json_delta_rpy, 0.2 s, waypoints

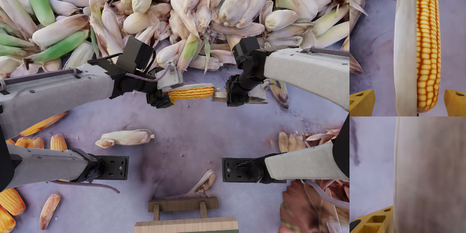R 261 -206 101, -2 4 -100, -100 0 2, 25. L 267 21 149, 11 -62 -78, -98 -19 1, 66. Camera 54 -5 660, 23 2 -97, 2 -100 -1

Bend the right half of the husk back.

{"right": {"position": {"x": 1.1, "y": 1.8, "z": 2.2}, "rotation": {"roll": 0.8, "pitch": -0.3, "yaw": 0.0}, "grip": 0.00}, "left": {"position": {"x": -6.1, "y": 36.2, "z": -2.1}, "rotation": {"roll": 0.1, "pitch": 0.0, "yaw": -1.4}, "grip": 0.69}}
